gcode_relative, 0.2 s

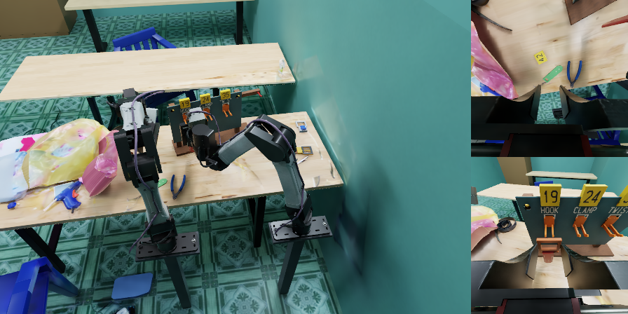R 398 117 178, 98 22 -1, 22 -98 0, 50. L 319 284 158, 34 -6 -94, -22 -98 -1, 42. Camera -539 74 974, 69 -10 -72, -14 -99 0

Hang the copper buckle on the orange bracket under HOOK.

T1 G91 G1 X4.7 Y1.4 Z-0.6 A0.0 B0.0 C0.0 S36.7
T2 G91 G1 X0.8 Y-1.2 Z0.5 A0.0 B0.0 C-0.4 S41.8
